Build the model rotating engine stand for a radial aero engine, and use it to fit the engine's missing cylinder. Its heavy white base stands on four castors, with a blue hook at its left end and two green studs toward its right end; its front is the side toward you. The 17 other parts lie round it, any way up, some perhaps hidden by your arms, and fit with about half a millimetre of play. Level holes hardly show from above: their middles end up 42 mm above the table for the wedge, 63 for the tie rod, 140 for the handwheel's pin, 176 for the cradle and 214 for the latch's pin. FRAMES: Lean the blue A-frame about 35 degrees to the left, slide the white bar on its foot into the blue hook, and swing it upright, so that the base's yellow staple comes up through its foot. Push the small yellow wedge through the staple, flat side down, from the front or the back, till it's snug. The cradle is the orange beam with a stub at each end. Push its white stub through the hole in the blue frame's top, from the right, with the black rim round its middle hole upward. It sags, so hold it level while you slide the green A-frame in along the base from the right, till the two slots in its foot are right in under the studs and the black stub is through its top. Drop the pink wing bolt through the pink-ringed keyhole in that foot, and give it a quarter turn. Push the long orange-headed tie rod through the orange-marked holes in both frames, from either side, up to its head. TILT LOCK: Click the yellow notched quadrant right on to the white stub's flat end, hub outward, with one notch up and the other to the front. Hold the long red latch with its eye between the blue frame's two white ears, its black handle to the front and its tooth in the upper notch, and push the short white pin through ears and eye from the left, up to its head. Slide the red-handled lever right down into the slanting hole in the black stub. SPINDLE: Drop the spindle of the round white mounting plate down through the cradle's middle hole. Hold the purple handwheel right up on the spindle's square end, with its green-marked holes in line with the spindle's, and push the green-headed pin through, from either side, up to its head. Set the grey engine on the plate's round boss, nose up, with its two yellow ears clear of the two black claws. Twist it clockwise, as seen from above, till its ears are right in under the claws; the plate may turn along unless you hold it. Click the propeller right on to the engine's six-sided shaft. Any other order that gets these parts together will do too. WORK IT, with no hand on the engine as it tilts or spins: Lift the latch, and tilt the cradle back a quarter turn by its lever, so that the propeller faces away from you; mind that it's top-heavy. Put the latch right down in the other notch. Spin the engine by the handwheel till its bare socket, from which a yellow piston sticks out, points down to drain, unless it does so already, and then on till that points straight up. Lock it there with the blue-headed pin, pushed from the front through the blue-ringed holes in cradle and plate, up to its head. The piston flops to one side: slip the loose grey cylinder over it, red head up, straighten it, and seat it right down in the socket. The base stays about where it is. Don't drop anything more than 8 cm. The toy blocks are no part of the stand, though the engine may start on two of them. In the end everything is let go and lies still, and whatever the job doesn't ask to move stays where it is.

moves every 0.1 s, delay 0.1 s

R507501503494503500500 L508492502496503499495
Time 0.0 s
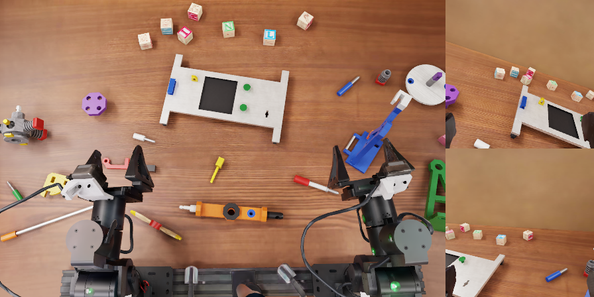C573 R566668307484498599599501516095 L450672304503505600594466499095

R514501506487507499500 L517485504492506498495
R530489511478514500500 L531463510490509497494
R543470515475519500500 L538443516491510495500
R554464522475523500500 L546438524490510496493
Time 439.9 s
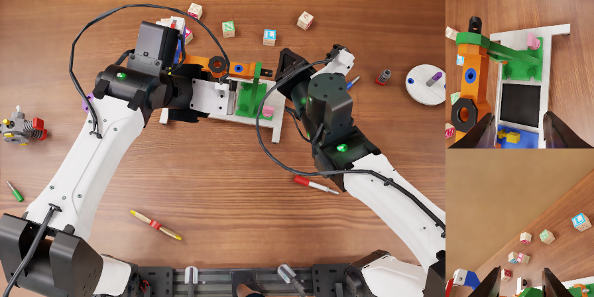C573 R539662350482532593569571489030 L502674329564572526490541409037

R573488490495503471500 L560551447473515475500
R571489483493502472500 L559557447470516477500
R569487478493501473500 L555563445468516480500
R565485472493499474500 L551563445467516483500
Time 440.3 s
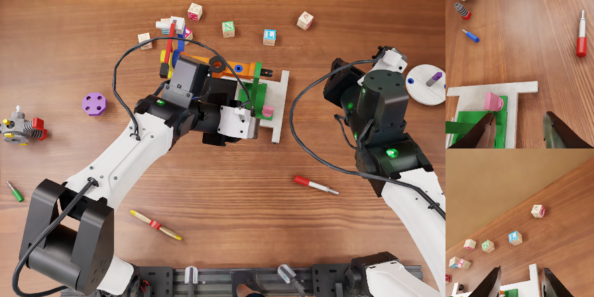C573 R565662343500546589586545477030 L521690319582557504484529406037

R562486466491499474500 L548560445468516486500
R555490461489498476500 L540552450471514489500
R551492459489497477500 L533545453474512492500
R541495464490496481500 L524532462479509496500
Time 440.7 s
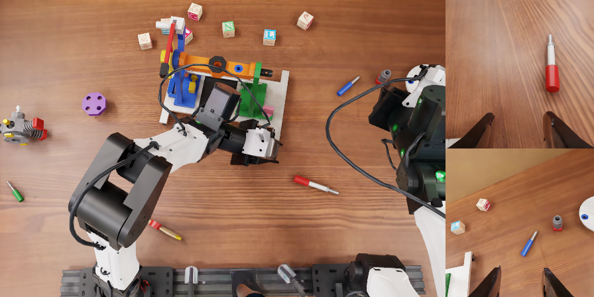C573 R586663327515557581593519470030 L536708309588544483475514404037

R534499470490495483500 L518524468483507499500
R522502486493495488500 L511514476487504499500
R515504499496496492500 L506507482491503499500
R508504504497497497500 L502506483491503500500
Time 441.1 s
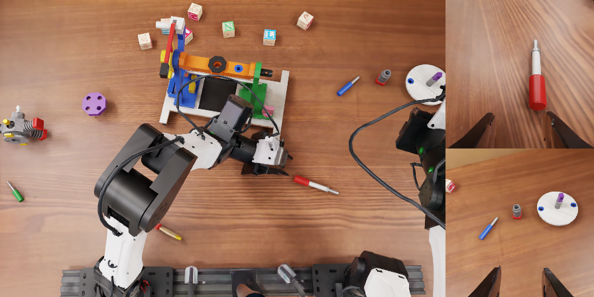C573 R595663320522560577596502472030 L540712306589540477472507404037

R505505504 L501507482492503501500
R504505503 L501507483492503501500
R503504502 L501507483493504501500
R504504502 L500507485494503501500
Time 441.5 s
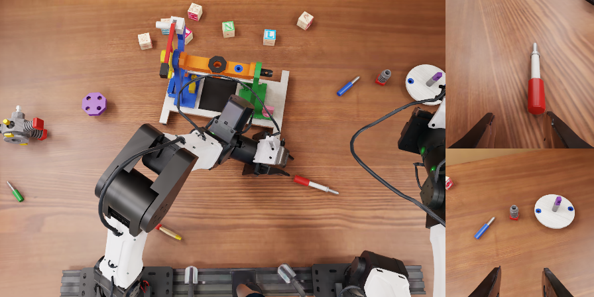C573 R596663320522560577596499473030 L541713303588539474471503404037

R503504502 L499506490496502501500
R502502502 L499503494
R501499502 L500501498
R501498501
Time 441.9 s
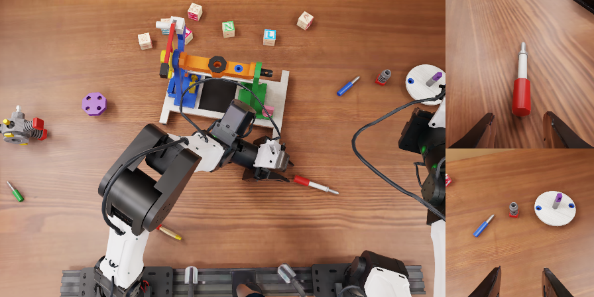C573 R596665321521562576596500473030 L540714301588539472470500405037

R501496501
R500496501
R501496501
hold
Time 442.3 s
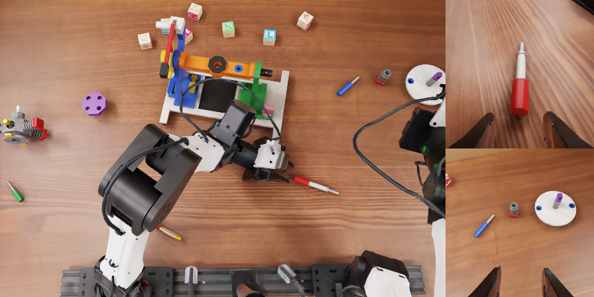C573 R596664321521562576596500473030 L540714301588539472469500405037

hold
hold
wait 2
L508504498
L514507496501501502500
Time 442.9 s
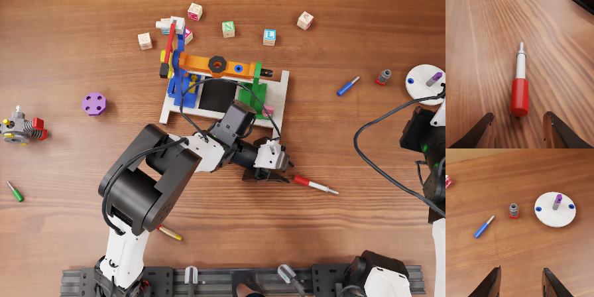C573 R596664321521562576596500473030 L541714300587539471468500405037

L513508496
L514506501
L515503507503498501500
L516501507503498501500
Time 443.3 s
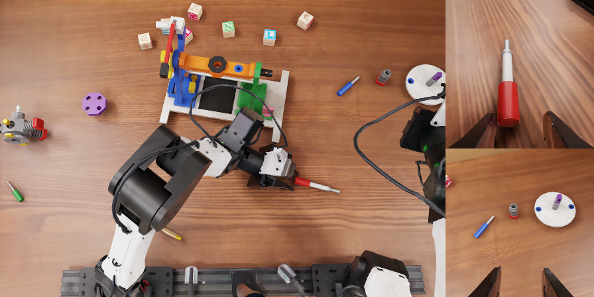C573 R596664321521562576596500473030 L544718297586540468466497406037

L515500508503499501500
L511498509503498500500
L510498510504498500500
L510499508503498500500
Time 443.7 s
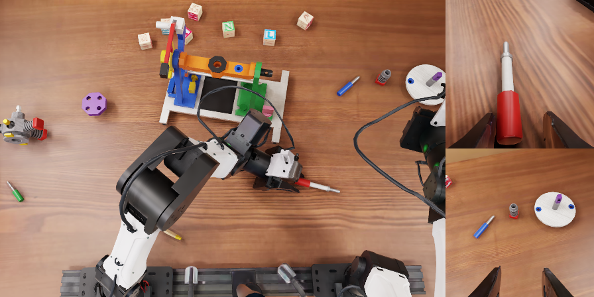C573 R596664321521562576596500473030 L547718296585541468466497406037

L512500507503498500500
L513501507503498500500
L510501508503497500500
L507501509503497500500
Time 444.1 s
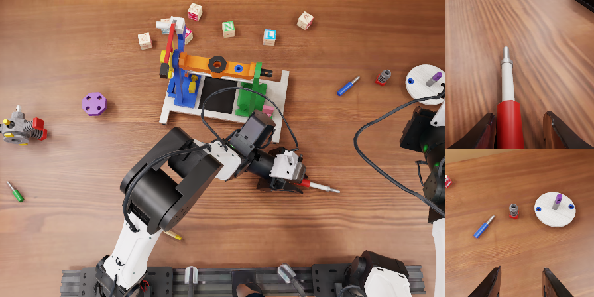C573 R596664321521562576596500473030 L550719296586540467465498406037

L504501509502497501500
L503501509502497501500
L503501509502498501500
L503501508502498501500
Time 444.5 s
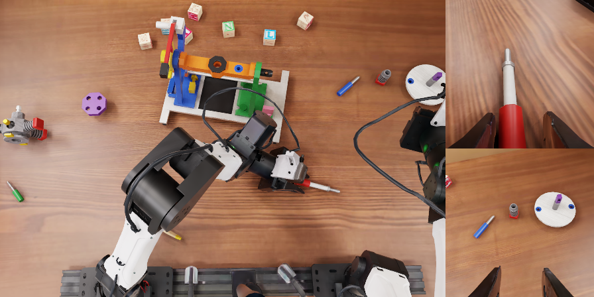C573 R596664321521562576596500473030 L550719296586540468466498406037

L503501508502498501500
L501501506
L501501504
L500501503
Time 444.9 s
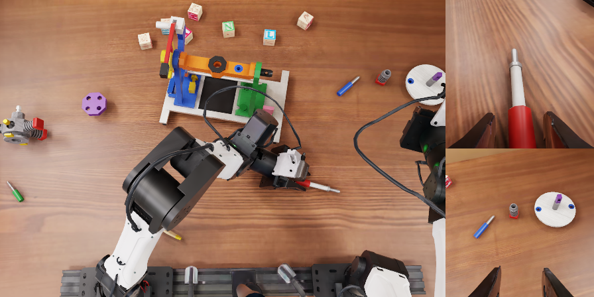C573 R596664321521562576596501473030 L551719298586541470467499406037

hold
hold
L499500500500499500469
L499501500500499500469
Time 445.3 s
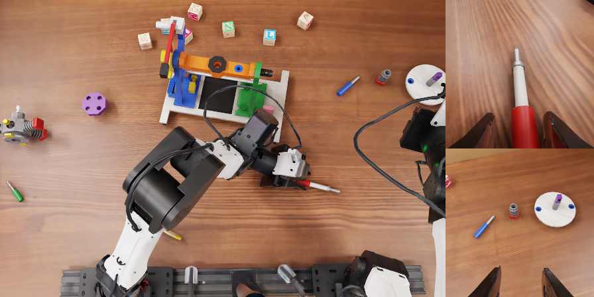C573 R596664321521562576596501473030 L551719298586542471468500405018

L499501499500500500488
L498501498500500500491
L499500498500500500491
L498501498500500500491
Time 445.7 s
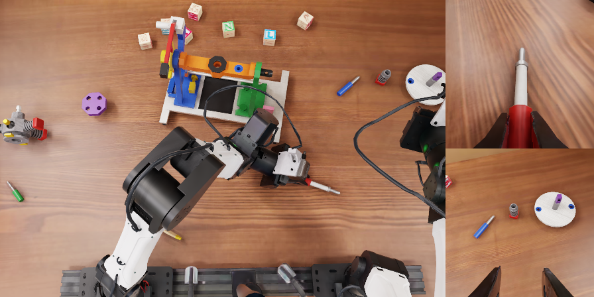C573 R596664321521562576596501473030 L551719298586542471468500405016

L498490498
L498479497
L498473498
L500468500
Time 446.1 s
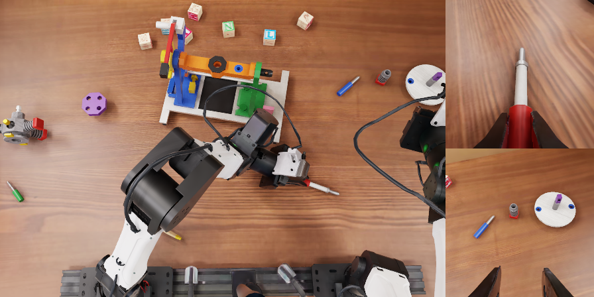C573 R596664321521562576596501473030 L550718297585544470469496405016

L503470501502501497490
L504474501503501496490
L504478502503502495490
L505478502503502495490
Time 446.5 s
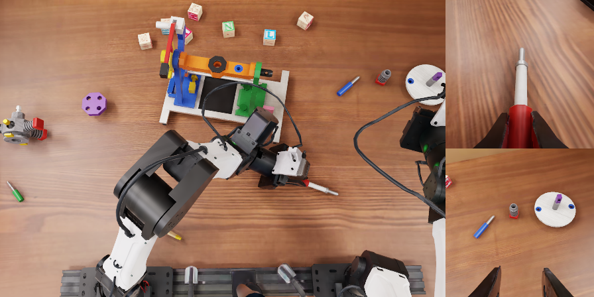C573 R596664321521562576596501473030 L549716297584545470469495405016

L505478502503502495490
L505478502503502495490
L505480502503502495490
L504485501502502496490
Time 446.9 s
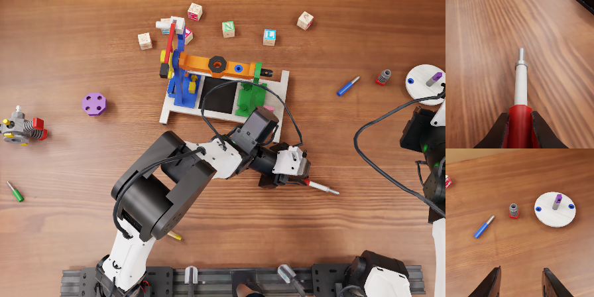C573 R596664321521562576596501473030 L550713298585544471469497405016

L503491500501501497490
L502495500
L501497499
L501498500
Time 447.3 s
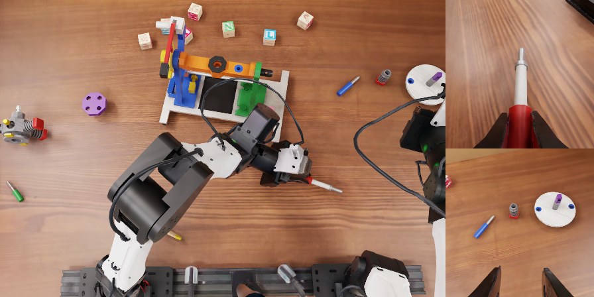C573 R596664321521562576596501473030 L550711298586543471468498405016

L501498500
hold
hold
hold
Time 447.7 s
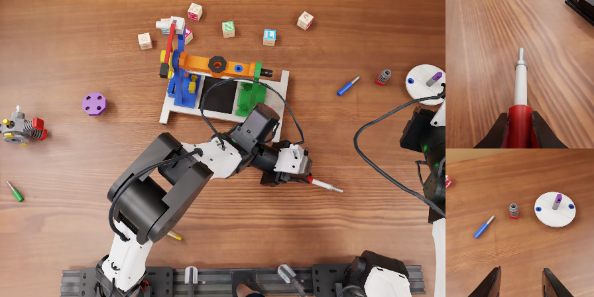C573 R596664321521562576596501473030 L550711298586542471468499405016

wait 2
R493501512503495501500 L496488501498498502490
R486502523506491503500 L493475502496495504490
R472505541510482506500 L485455504493487510490
R459511550511475508500 L478445507490480515490
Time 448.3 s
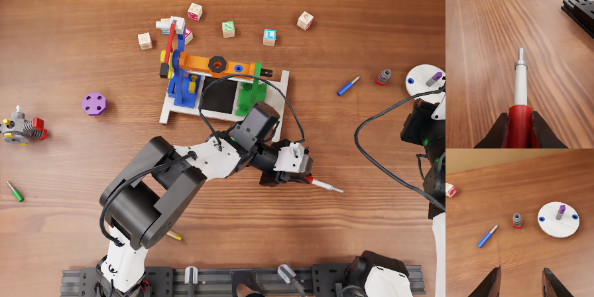C573 R596660329517554583597503478030 L548703296585544471470493405016

R443521551512467510500 L470444511486471521490
R434527546511463511500 L466448514484465524490
R425529534512459510500 L463455519483459526490
R420528525513456509500 L461459523483455527490
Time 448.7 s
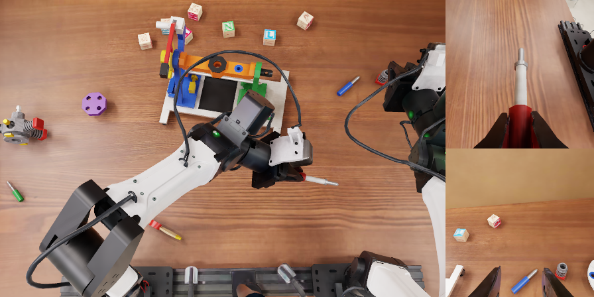C573 R581661349485534593599512512030 L538681294579559483500473404016

R416531508513453508500 L459464526484450527490
R414534495512452506500 L459466529485447526490
R416537477511451504500 L460467536487444525490
R420538465512452502500 L462466541490441523490
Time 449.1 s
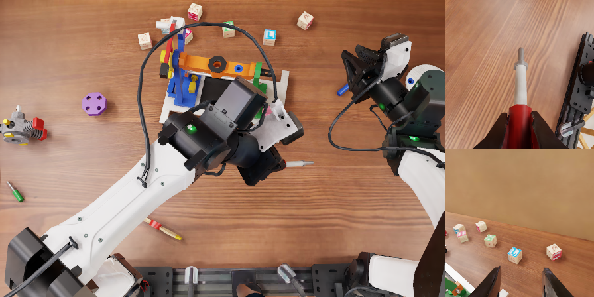C573 R558666354444512582583510555030 L525666298563578503551463422016

R433536458510457501500 L469470550494439521490
R443535455506462500500 L476478557496438520490
R459528459503471499500 L487496565498441518490
R469522465502478499500 L495506570501444515490
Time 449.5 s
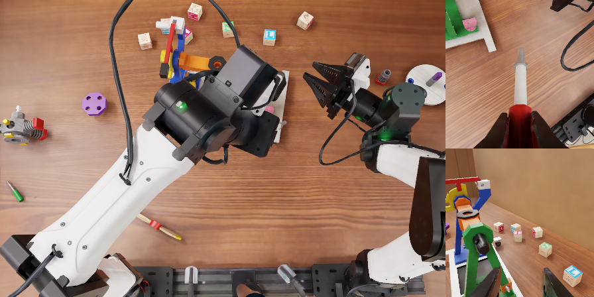C573 R542673346418501557557501582030 L520652311540588526589471464016

R479516474501486499500 L498517565503456512490
R485514481499491499500 L499525557503467509490
R489512486498494499500 L496527542502480508490
R491511488499496499500 L494526533501487507490
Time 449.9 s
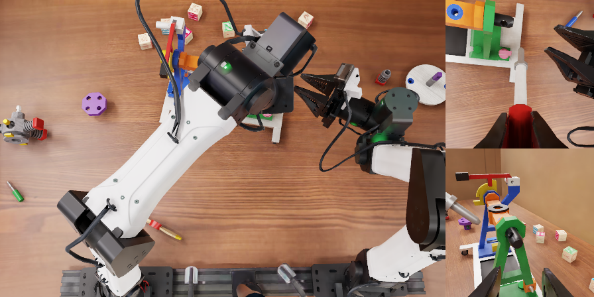C573 R539674342413500549549499587030 L523656326524590537597477495016

R491511489499497499500 L493519523501492506490
R492511489499497499500 L491514519501493505490
R494509492 L490512516502494505490
R497505496 L490512515502495506490
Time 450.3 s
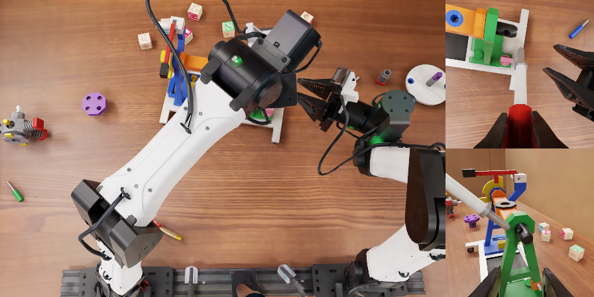C573 R537677340412501547547500588030 L524658328523589538597476497016

R498502498 L489513513501495506490
R499501499 L488514512500495507490
L491514511500496506490
L494511507499497505490
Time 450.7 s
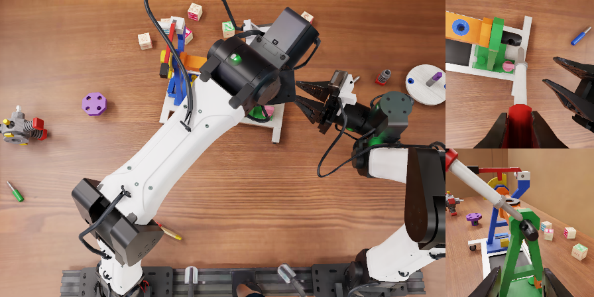C573 R537677339411501546546499589030 L522659331519590540598479500016

L497505503
hold
L500497501
L500497500
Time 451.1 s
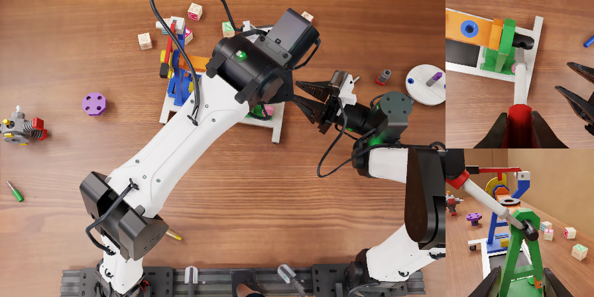C573 R537677339411501546546499589030 L521661332515591540598483502016

L500498500
L501498500
L501498499
hold
hold
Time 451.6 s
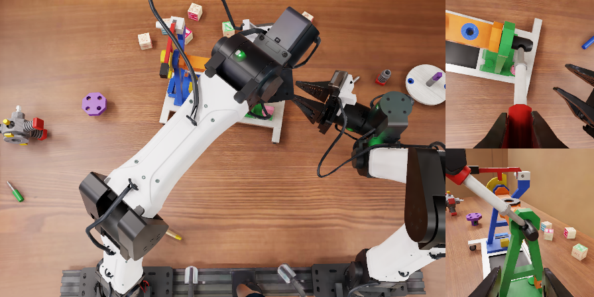C573 R537677339411501546546499589030 L521661332515590540598482502016

hold
L500501500
L500501500498500500490
L501502502
L502504505
L503507504
L503508503
